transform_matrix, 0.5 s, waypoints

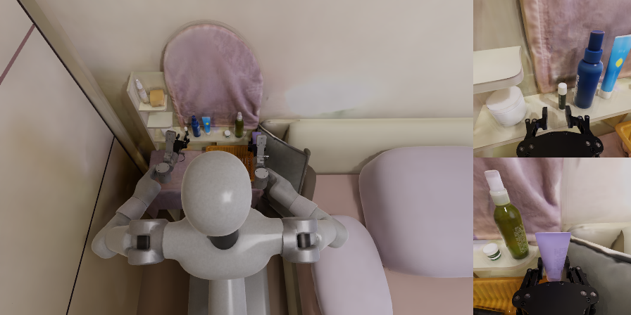R 551 -146 61, 96 2 -26, 2 -100 0, 34. L 587 235 42, 95 -17 -26, -18 -98 1, 30. Camera -162 -22 1141, 50 -2 -87, -1 -100 2
right matrix: 0.264 0.019 0.964 0.551 0.007 -1.000 0.018 -0.146 0.965 0.002 -0.264 0.061; gripper: 0.034
left matrix: 0.254 -0.180 0.950 0.587 -0.041 -0.984 -0.175 0.235 0.966 0.005 -0.257 0.042; gripper: 0.030

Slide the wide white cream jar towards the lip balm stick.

right matrix: 0.264 0.019 0.964 0.551 0.007 -1.000 0.018 -0.146 0.964 0.002 -0.264 0.061; gripper: 0.019
left matrix: 0.258 -0.013 0.966 0.571 -0.001 -1.000 -0.013 0.298 0.966 0.003 -0.258 0.035; gripper: 0.065
